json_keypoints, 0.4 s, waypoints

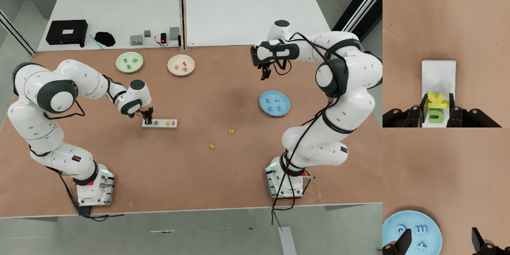R 548 -461 183, -1 1 -100, 100 3 -1, 89. L 328 231 43, 0 0 -100, 100 -3 0, 33. Camera -311 2 1197, 45 -2 -89, -4 -100 0
{"right": {"points": [549.1, -461.4, 302.6, 493.9, -462.2, 183.0, 602.6, -459.3, 182.2]}, "left": {"points": [328.2, 230.7, 162.7, 354.3, 230.0, 42.7, 301.6, 231.6, 42.8]}}

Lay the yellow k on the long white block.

{"right": {"points": [549.4, -461.9, 302.7, 494.0, -462.6, 183.2, 602.7, -459.8, 182.2]}, "left": {"points": [327.4, 232.5, 157.8, 337.4, 232.3, 37.8, 317.1, 233.0, 37.8]}}
